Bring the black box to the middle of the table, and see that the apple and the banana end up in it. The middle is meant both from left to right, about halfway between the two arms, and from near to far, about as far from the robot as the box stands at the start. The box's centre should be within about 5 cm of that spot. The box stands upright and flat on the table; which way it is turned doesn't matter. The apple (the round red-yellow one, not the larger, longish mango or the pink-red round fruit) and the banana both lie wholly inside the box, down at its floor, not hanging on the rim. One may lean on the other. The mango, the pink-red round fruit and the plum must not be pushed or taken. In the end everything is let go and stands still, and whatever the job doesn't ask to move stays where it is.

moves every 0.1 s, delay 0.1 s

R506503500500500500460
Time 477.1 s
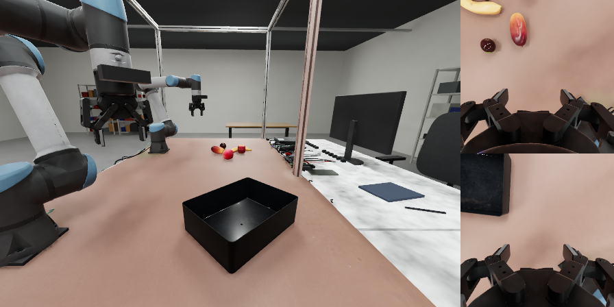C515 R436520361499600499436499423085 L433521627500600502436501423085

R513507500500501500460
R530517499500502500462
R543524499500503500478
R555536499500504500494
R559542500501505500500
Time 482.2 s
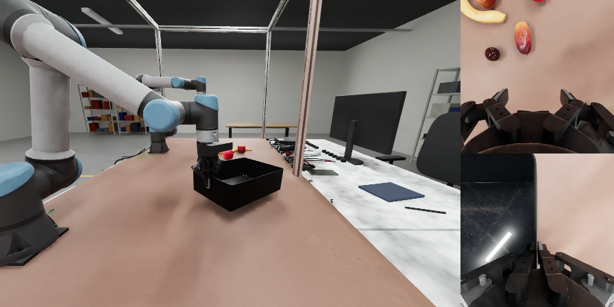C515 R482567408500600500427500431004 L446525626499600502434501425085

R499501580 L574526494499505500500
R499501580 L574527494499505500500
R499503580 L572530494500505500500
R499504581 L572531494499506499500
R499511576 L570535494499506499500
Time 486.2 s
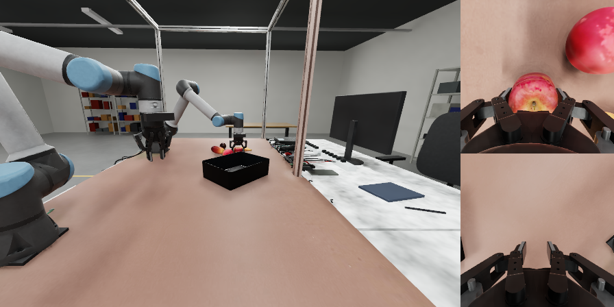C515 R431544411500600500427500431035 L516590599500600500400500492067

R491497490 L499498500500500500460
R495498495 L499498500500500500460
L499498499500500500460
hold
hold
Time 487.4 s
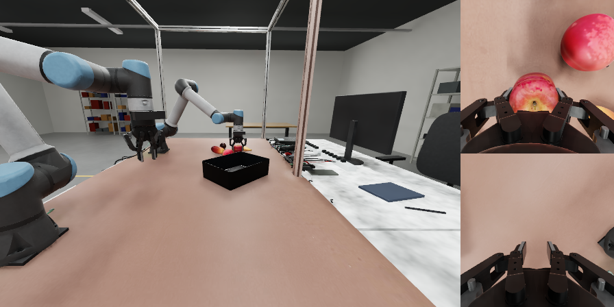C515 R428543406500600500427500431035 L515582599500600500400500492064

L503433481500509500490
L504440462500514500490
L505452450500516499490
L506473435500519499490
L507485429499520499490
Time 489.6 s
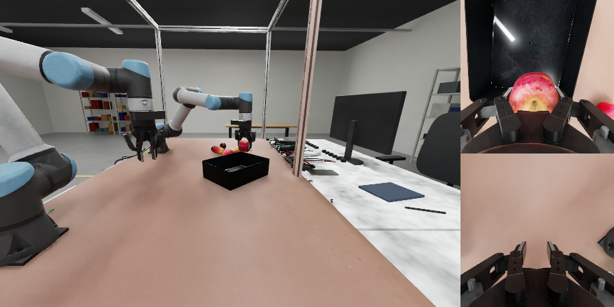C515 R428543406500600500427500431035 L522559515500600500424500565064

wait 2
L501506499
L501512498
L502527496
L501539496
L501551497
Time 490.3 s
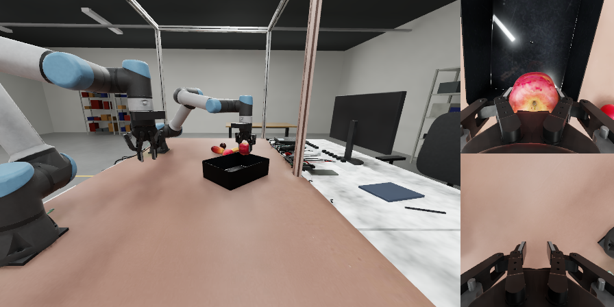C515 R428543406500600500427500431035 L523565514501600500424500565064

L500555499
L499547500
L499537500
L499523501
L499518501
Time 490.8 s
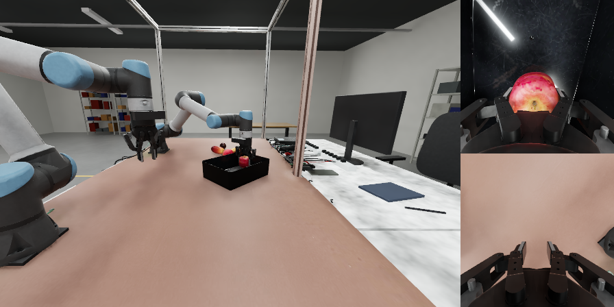C515 R428543406500600500427500431035 L524585514501600500424500565064

L498508501500499501521
L499504501500499501521
L499501501500499501521
L499501501500500500516
hold
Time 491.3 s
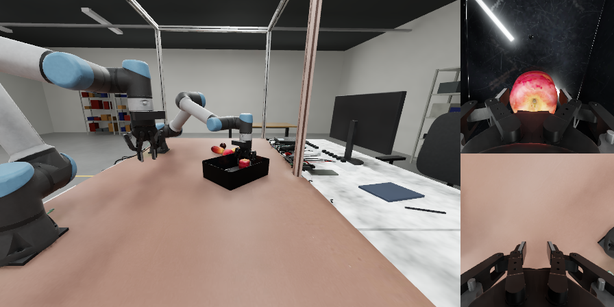C515 R428543406500600500427500431035 L523588514500600500423500564083

hold
hold
hold
L500491500
L500484500
L500462500
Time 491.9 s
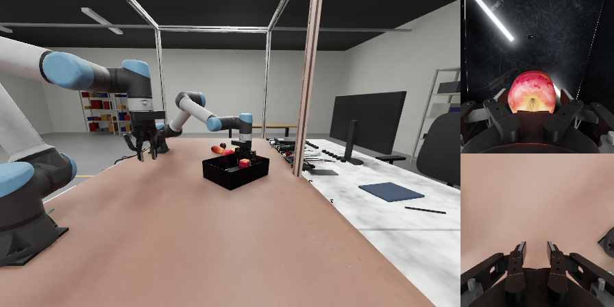C515 R428543406500600500427500431035 L523587514500600500424500564085

L500446500
L500436508
L500439517
L499452541500502500500
L498464558500503500500
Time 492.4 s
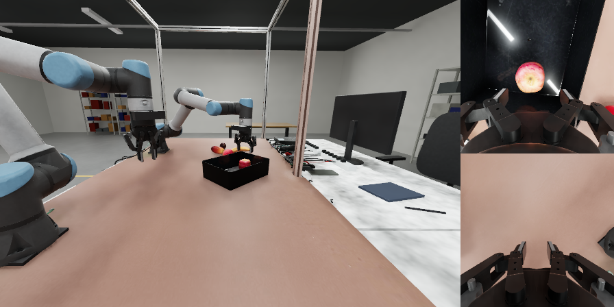C515 R428543406500600500427500431035 L523564518500600500424500565085

L497482574499505500500
L497492577499504499500
L497502580499505499500
L497505579500505499500
L497508579500505500500
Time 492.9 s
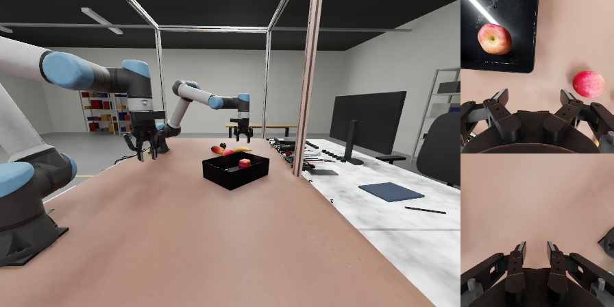C515 R428543406500600500427500431035 L521559551500600500428500569085

L496509579500505500500
L496509580500505500500
L496509580500506500500
L496509579500505500500
L496509579500505500500
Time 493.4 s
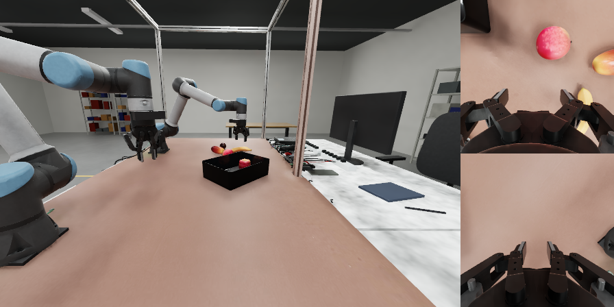C515 R428543406500600500427500431035 L520564588500600500434500575085

L496509579500504499500
L496509580500504499500
L496509574500504499500
L496508567500503500500
L497505547
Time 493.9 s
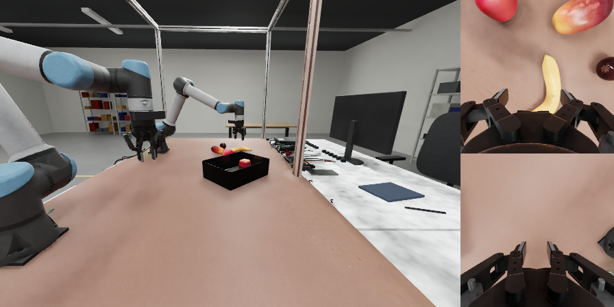C515 R428543406500600500427500431035 L518568623500600500439500579085

L498504532
L499503513
L499502506
hold
hold
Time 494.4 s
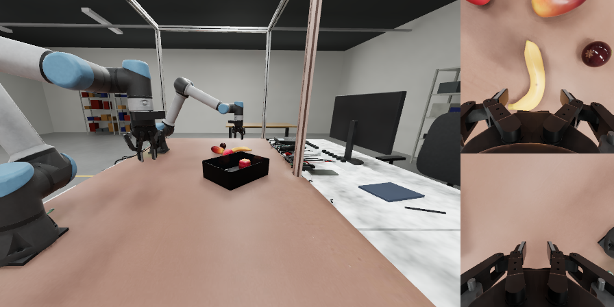C515 R428543406500600500427500431035 L518569634500600500439500579085

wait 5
L501507502500501500477
L502514503500501500477
L502532506500500500478
L503544508500499500493
L502549507
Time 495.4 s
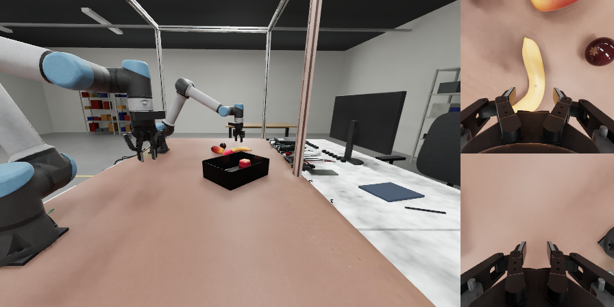C515 R428543406500600500427500431035 L518576635500600500440500580062

L501544503
L499532501
L499523500
L500510500500500500460
L500503500500500500460
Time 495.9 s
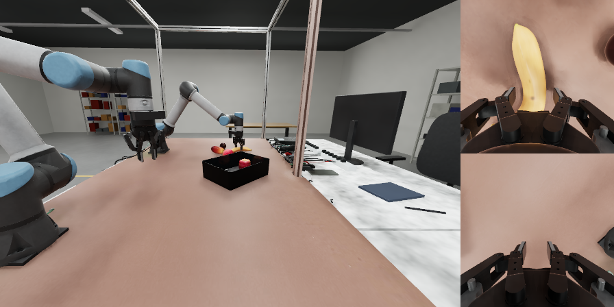C515 R428543406500600500427500431035 L519592637500600500439500580061

L500498500500500500460
L500497500500500500460
L500498500500500500464
L501498500500500500465
L501498500500500500466
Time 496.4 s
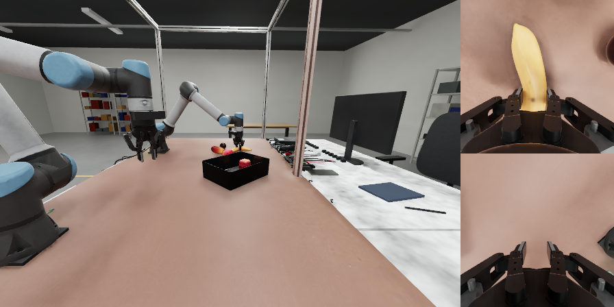C515 R428543406500600500427500431035 L518592637500600500439500580034

L501498500
hold
hold
L501492500
L500485500
L500466499
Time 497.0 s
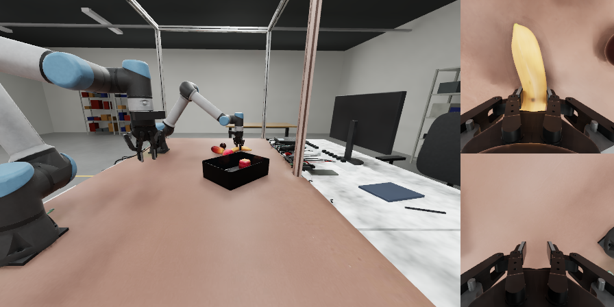C515 R428543406500600500427500431035 L518591637500600500440500580034

L500452498
L500438486
L499436474500501500490
L497445453500502500490
L495456441500503500490
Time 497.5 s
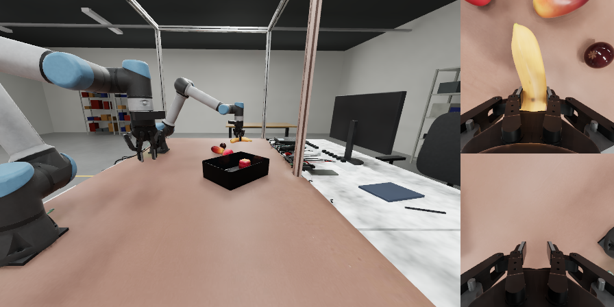C515 R428543406500600500427500431035 L518568631500600500440500580034

L494472429
L494480426500502499490
L493492424500502499490
L493496424500503500490
L493500424500503500490
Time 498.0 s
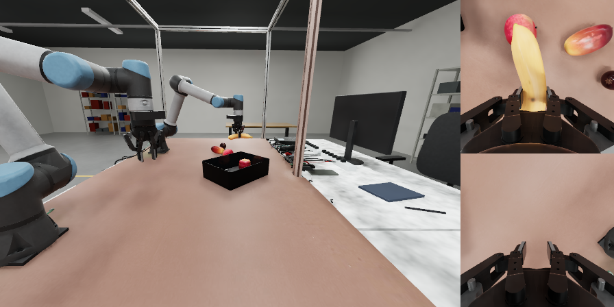C515 R428543406500600500427500431035 L515557599500600500443500582034

L494502423500503500490
L493504423500503500490
L493505424500503500490
L493505424500503500490
L493506424500503500490
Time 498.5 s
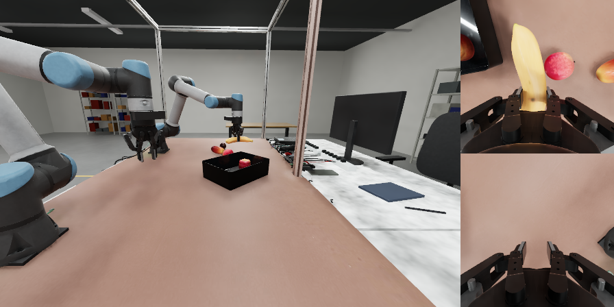C515 R428543406500600500427500431035 L512558564500600500448500585034

L493506423
L492506424500503500490
L492505423
L492506424500503501490
L493506424
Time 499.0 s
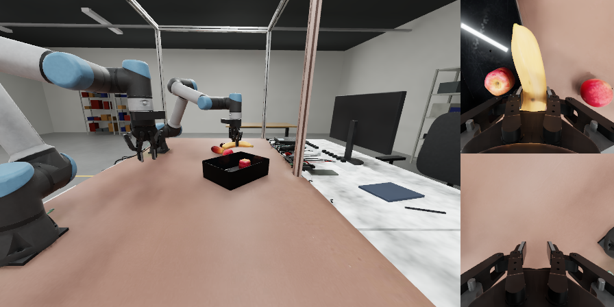C515 R428543406500600500427500431035 L508559529501600499452501587034

L492507424501502501490
L493506430501502500490
L493506437
L495505457
L496505471
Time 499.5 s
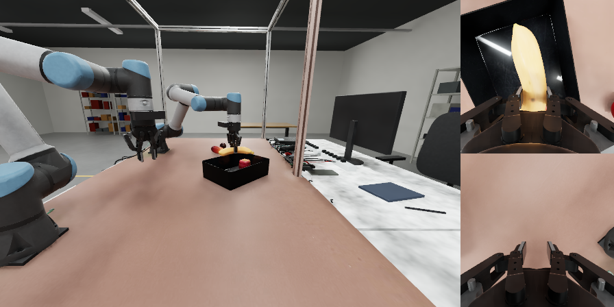C515 R428543406500600500427500431035 L505560498500600500454500589034

L498504488
L499504494
L499503499
L500503499
L500502499
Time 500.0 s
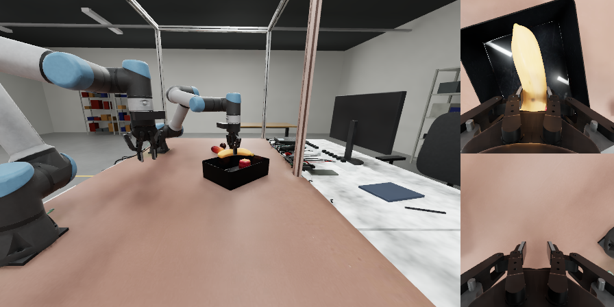C515 R428543406500600500427500431035 L505561493500600500454500589034

hold
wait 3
L500506500
L500512500
L500527500
L500539500
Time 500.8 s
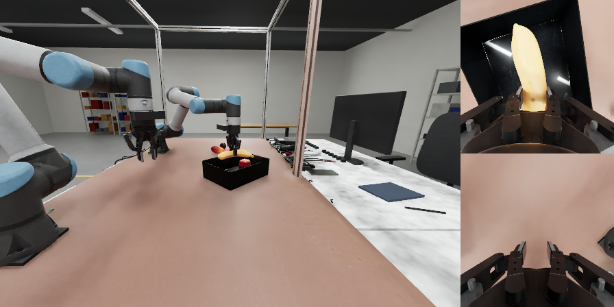C515 R428543406500600500427500431035 L505564493500600500454500589034

L500551500
L500554500
L499546500
L499536501
L499523501
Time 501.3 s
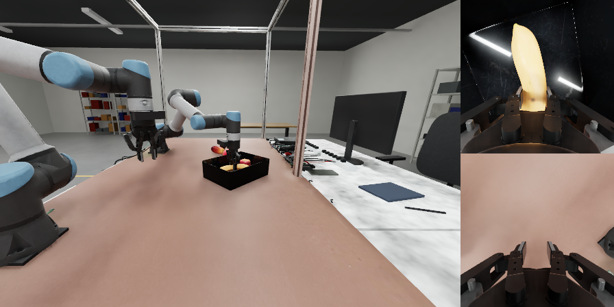C515 R428543406500600500427500431035 L505585493500600500454500589034

L500517501
L500507500500501500520
L500503501500501500520
L500500501500500500520
L500500501500500500515
